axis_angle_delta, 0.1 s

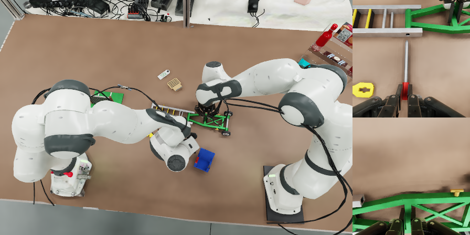R 299 -136 21, -39 -3 -92, -12 -99 8, 11. L 157 -18 18, 49 -7 -87, -14 -99 0, 11. Camera -186 -4 1162, 39 2 -92, 8 -100 1

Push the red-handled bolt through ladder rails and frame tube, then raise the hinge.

right position: -0.1 0.2 0.0; rotation: 0.66 0.03 -0.75 0.4; gripper: 0.0
left gripper: 0.0
